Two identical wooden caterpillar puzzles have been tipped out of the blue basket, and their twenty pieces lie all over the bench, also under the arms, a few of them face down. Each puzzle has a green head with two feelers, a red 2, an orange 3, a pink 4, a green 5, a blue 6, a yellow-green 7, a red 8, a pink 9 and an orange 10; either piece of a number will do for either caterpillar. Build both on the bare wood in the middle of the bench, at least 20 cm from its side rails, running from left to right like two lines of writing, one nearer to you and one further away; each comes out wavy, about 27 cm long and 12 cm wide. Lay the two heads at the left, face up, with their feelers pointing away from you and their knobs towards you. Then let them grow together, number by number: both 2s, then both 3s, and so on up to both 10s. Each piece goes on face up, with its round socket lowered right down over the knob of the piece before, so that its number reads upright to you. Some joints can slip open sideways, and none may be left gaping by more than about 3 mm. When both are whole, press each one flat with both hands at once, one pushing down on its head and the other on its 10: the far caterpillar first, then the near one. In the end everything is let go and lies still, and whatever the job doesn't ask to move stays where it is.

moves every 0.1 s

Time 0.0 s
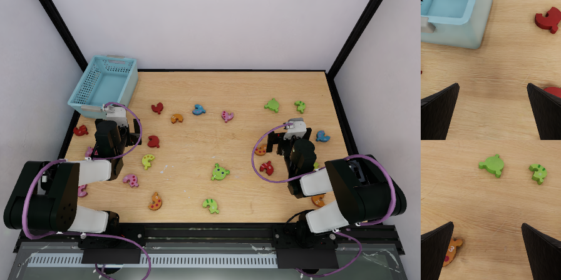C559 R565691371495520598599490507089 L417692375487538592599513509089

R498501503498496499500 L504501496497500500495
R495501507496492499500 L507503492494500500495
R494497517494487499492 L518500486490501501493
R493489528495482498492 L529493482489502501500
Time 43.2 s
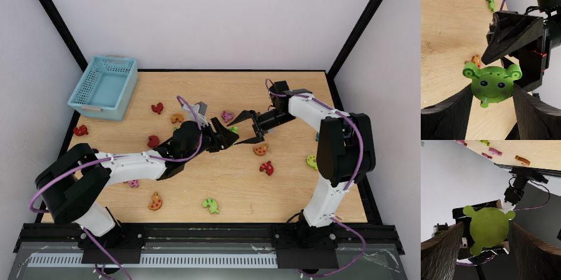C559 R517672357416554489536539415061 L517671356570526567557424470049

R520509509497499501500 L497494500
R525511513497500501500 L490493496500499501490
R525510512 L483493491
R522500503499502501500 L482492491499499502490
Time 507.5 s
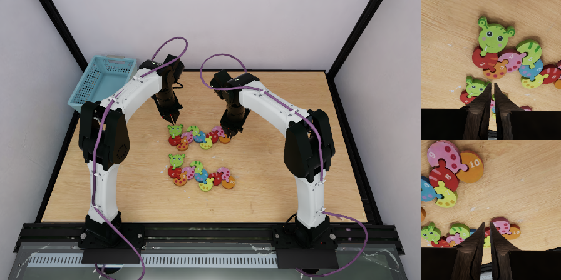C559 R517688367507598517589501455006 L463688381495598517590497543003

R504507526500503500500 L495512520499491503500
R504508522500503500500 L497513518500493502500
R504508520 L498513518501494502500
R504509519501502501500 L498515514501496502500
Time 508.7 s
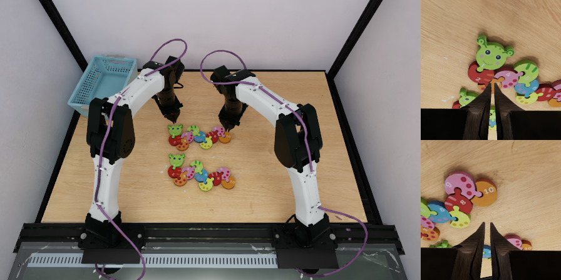C559 R516693376507598518587503452006 L462694386493598516587498550003

R507512500498500499500 L498509504
R507511500 L498509504
R507509500 L498509504
R507508500 L498509504
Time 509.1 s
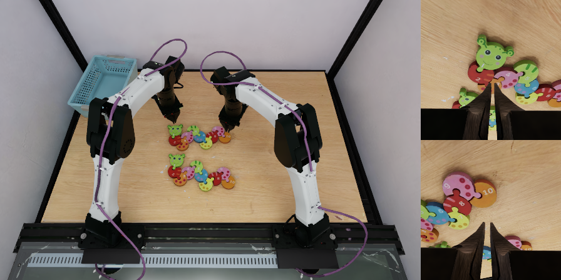C559 R516694376508598518587502452006 L462694386493598516587498550003

R507508500 L498509504
R507508500 L499508504
R507508500 L499505504
R506507500 L500501504
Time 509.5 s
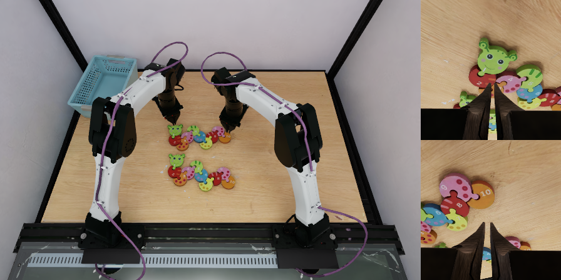C559 R517695376508598517587501451006 L461697386491599514586501550003

R504505501 L501498504
R501503501 L501497503
L501497503
L501497502
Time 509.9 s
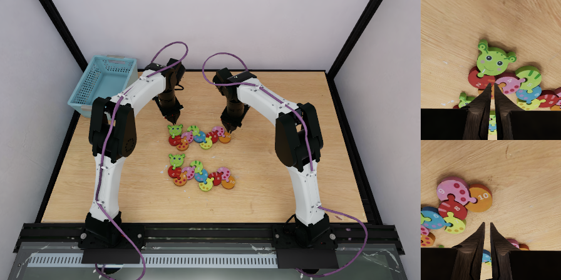C559 R518696376508598517587501451006 L461697386491598515586500551003

L501497502
L501497501
L500498501
hold
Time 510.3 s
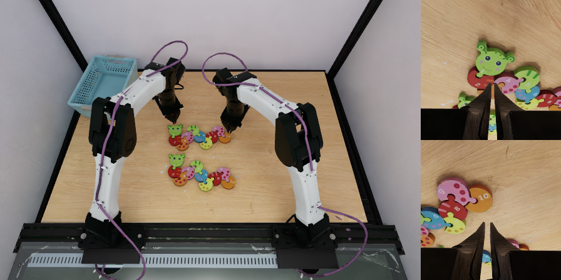C559 R518696376508598517587501451006 L462697387491598516586500551003

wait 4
R502493504503502503500 L507494497502499500500
R505485509507503506500 L513488496505497501500
R517477509510505509500 L525483490508495502500
R528464511513508511500 L534477485511494502500
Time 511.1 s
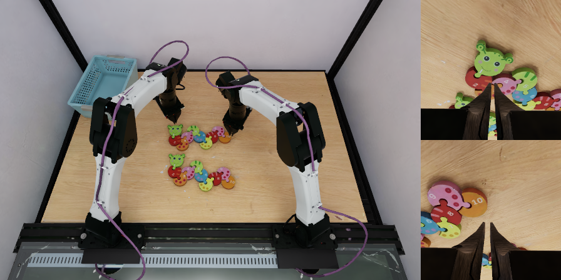C559 R521699375507599515586502449006 L463696386488598518584500554003

R527455513515508512500 L536475482511495502500
R528456515516508511500 L538478478510494502500
R527467512515507510500 L535484477509493504500
R531480506511506508500 L533493474507492505500
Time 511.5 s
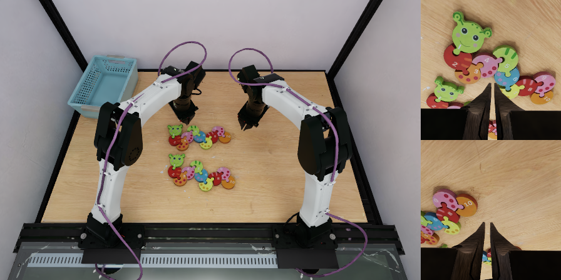C559 R532691376501597524580514442006 L476692382486595527582497557003

R534486506510507508500 L536497472506493506505
R534486509510507508500 L537499471506494506505
R526485509511506507500 L528500477505494505500
R523486509511505506500 L526505479505494506500
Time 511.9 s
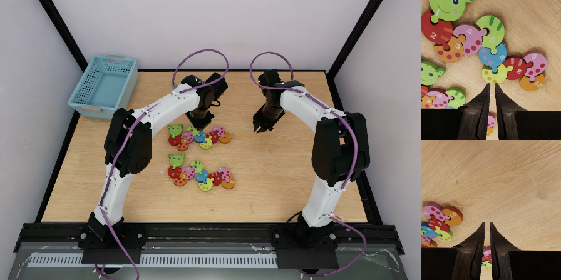C559 R544693375499597526573518435006 L489691375482593532580495559006

R523489509511505506500 L525513480504494507500
R524490508510505506500 L524520479503495508500
R525491509510506506500 L526522476502496508500
R521489510510505505500 L522521478502496508500
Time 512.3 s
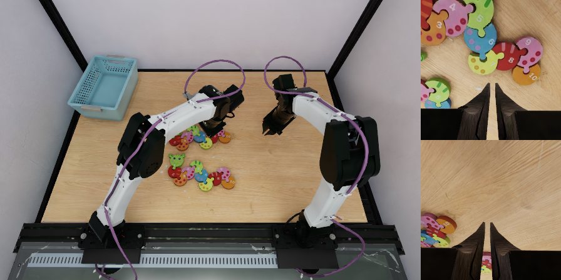C559 R551696374497596527569522431006 L497695371478591535578495562006

R517487510510504504500 L519520482502496507500
R513487509510503504500 L514521487503497506500
R511488509509503503500 L511522490503498505500
R508488508508502503500 L507517493503499504500
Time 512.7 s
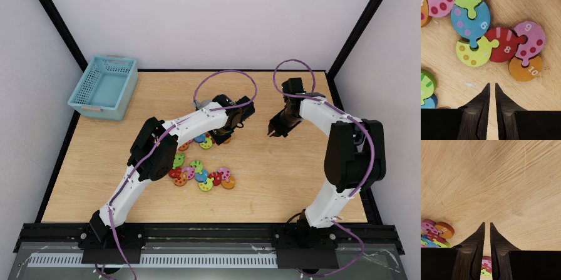C559 R557698374496596529564525427006 L504701367474590536577496564006

R507487509508501502500 L503516494502499503500
R506487509508501502500 L500515494501500503500
R506487508508501502500 L498515494501500504500
R506487507507501501500 L495518492499501505500
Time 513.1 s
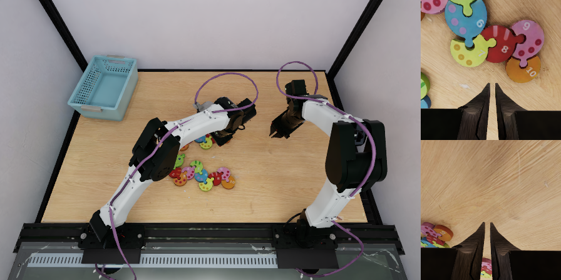C559 R559699374495595529563526427006 L505703368474589537576494565006

R507486507507501501500 L494520491499501505500
R505485508507501501500 L493519491498502505500
R504485508507501501500 L493519491498502505500
R502484508507500501500 L494517492499502505500
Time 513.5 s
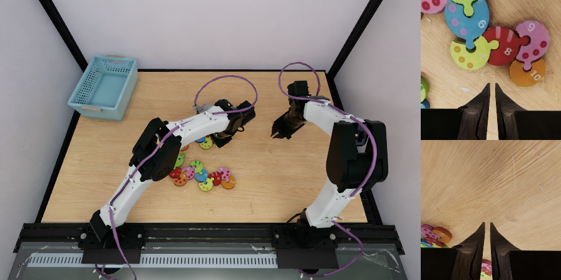C559 R560700374495595529562526426006 L505705368474589537575495565006

R501484508507500501500 L493516491498502505500
R501483508507500501500 L492515490498502506500
R501484508507500501500 L493513491498502506500
R501485507507500500500 L493512491498502506500
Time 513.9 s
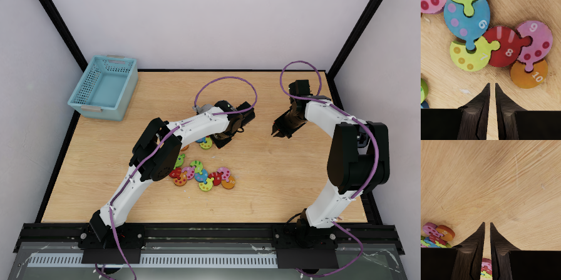C559 R560698374495595532562528426006 L504706367474589537575495565006

R500490505505500500500 L493512491498502506500
R500497502 L493511491498502506500
L493510491498502505500
R500503499 L494510492498501505500
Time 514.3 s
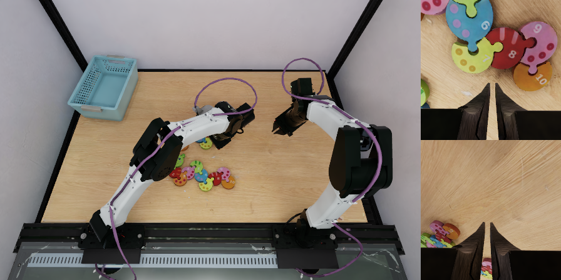C559 R560695376494593537562532428006 L503708367472589536576497565006

R500503499 L496508493499501504500
R500503500 L499503496
R500503500
R500503500 L500498500
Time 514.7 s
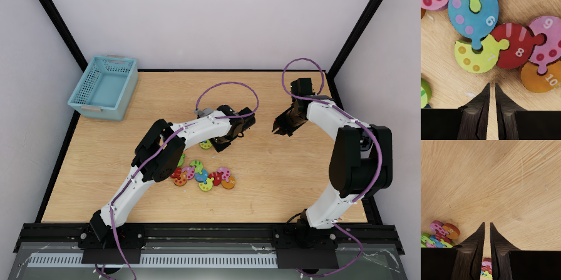C559 R560695376494593537562532428006 L503710365470588536577500564006

R500502500 L499498501
R500502500 L500498501
R500502500 L500498501
R500502500 L501497502
R500502500 L501497502
R500502500 L501497501
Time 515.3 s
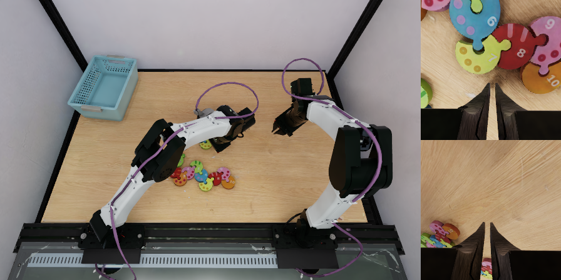C559 R560695376494593536562532428006 L503710365469588536577500564006

R500502500 L501497501
L501497501
L501497501
L501497501
L501497501
L499498501500500499500
L497498501500501499500
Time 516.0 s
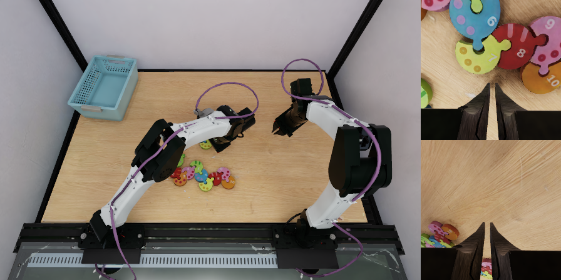C559 R560696376494593536562532428006 L503710365469588536577500564006

L495498502
L494497502
L494497503
L493497504
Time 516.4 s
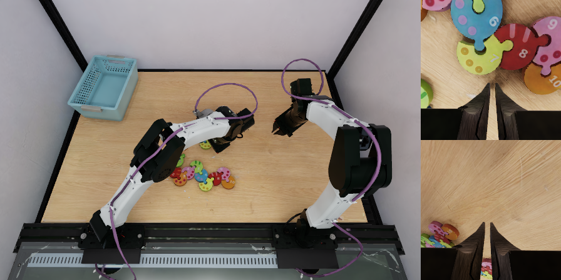C559 R560696376494593536562532428006 L502711365470588537577499564006

L492497505
L492497505
L492497504
L493497504
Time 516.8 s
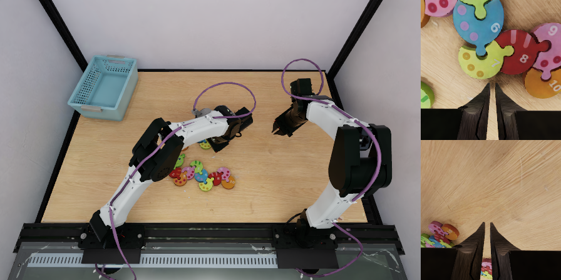C559 R560696376494593536562532428006 L501711366470588537576499565006

L493497503
L494497503
L494497502
L495497502
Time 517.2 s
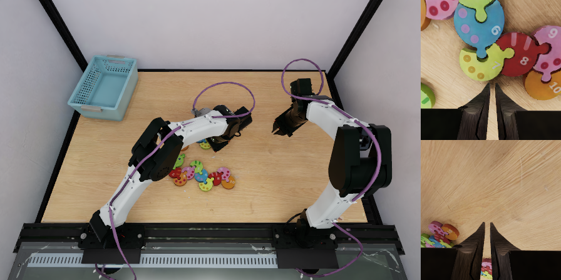C559 R560696376494593536562532428006 L501711366470588537576499565006

L495497501
L495497501
L498497499
L502497497
